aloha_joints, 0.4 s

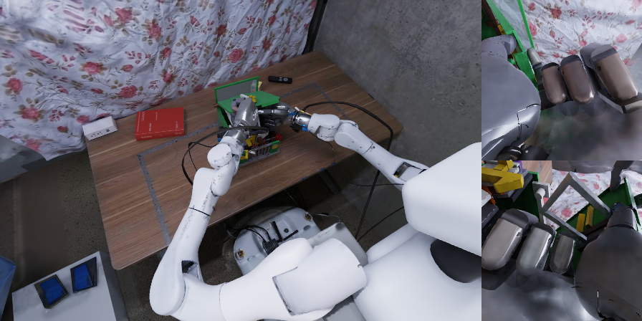R joints -53 -29 -18 -114 38 -23 1, 576 2 254, 9 100 1, -83 7 55, 63, tips -72 -126 233, -71 -203 233, -25 -142 141, -5 -144 132, 11 -151 128. L joints 39 61 29 -130 100 -13 -1, 585 83 301, 92 14 -37, 33 -78 53, 17, tips -67 150 214, -69 180 218, -35 149 126, -22 154 116, -3 163 109. Camera 30 341 963, 46 -23 -86, -45 -89 0
[0.681, 1.058, 0.500, -2.262, 1.748, -0.225, -0.026, 0.18, -0.067, 0.150, 0.214, -0.069, 0.180, 0.218, -0.035, 0.149, 0.126, -0.022, 0.154, 0.116, -0.003, 0.163, 0.109, -0.920, -0.500, -0.323, -1.994, 0.658, -0.402, 0.012, 0.67, -0.072, -0.126, 0.233, -0.071, -0.203, 0.233, -0.025, -0.142, 0.141, -0.005, -0.144, 0.132, 0.011, -0.151, 0.128]

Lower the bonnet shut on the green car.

[0.680, 1.058, 0.500, -2.261, 1.748, -0.225, -0.025, 0.19, -0.067, 0.150, 0.214, -0.069, 0.180, 0.218, -0.035, 0.149, 0.126, -0.022, 0.154, 0.116, -0.003, 0.163, 0.109, -0.920, -0.500, -0.323, -1.994, 0.658, -0.402, 0.012, 0.89, -0.076, -0.116, 0.232, -0.075, -0.213, 0.232, -0.025, -0.142, 0.141, -0.005, -0.144, 0.132, 0.011, -0.151, 0.128]
